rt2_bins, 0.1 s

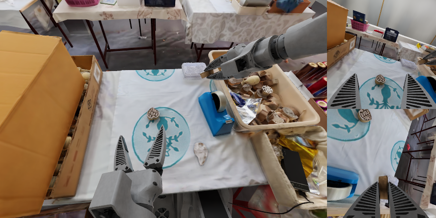R 628 2 170, 51 32 -80, 69 40 60, 22. L 360 264 182, 94 0 -35, 12 -95 30, 119. Camera 232 218 542, 51 -5 -86, -3 -100 4

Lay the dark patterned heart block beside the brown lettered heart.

0 122 137 126 131 122 131 255 128 128 128 128 128 128 3
